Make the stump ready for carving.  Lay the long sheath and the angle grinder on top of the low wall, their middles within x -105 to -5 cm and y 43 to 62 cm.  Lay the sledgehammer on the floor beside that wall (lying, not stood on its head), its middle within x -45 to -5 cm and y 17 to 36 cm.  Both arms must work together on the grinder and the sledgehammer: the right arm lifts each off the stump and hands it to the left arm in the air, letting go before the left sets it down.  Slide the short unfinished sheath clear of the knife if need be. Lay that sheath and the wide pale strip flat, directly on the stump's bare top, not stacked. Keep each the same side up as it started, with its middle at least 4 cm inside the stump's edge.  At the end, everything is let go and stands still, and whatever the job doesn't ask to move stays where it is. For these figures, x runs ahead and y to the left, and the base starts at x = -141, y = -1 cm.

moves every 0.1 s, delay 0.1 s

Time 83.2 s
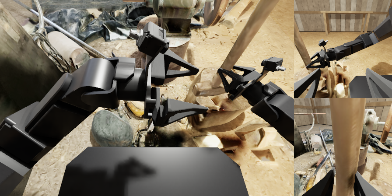C560 R557575321438507578578500563031e633557225 L522545284600507497497500400080e410582270

R488481466500477504490
R488481468500477504490
R488483471499478505490
R488484474499478505490
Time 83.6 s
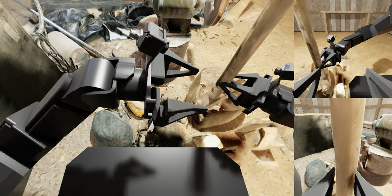C560 R548569304412507547547498588031e639545227 L522545284600507497497500400080e410582270

R490485478498479506490
R493488481497480505490
R494490483496481505490
R492490483496481505490e493515516
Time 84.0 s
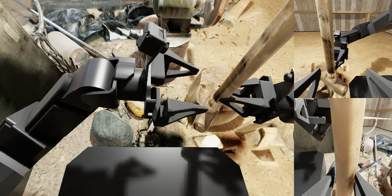C560 R542565291401507513513496599031e639543232 L522545284600507497497500400080e410582270

R491489486495483506490e491519517
R488488489494485509490
R490488495494490510490
R493491500493494508490
